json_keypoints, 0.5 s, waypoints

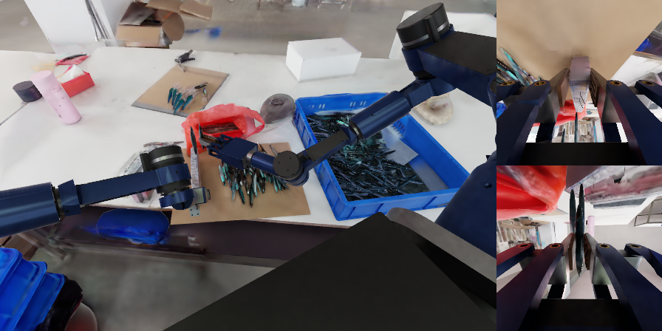R 591 -167 164, 88 46 -16, -46 89 1, 11. L 475 -80 53, 56 -17 -81, 29 96 0, 24. Base. Head -27 48. Camera 16 -29 683, 59 -31 -74, -46 -89 0
{"right": {"points": [485.9, -222.0, 183.7, 598.0, -181.0, 164.1, 583.8, -153.6, 164.4]}, "left": {"points": [408.1, -59.7, 150.3, 481.1, -58.8, 52.6, 468.5, -101.3, 52.8]}, "base": [0.0, 0.0, 0.000], "head": [-0.471, 0.837]}

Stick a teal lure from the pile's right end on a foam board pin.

{"right": {"points": [491.6, -199.2, 166.5, 602.5, -156.2, 147.6, 593.7, -138.3, 147.5]}, "left": {"points": [408.1, -59.5, 150.2, 480.4, -61.1, 52.5, 469.2, -98.6, 52.7]}, "head": [-0.470, 0.836]}
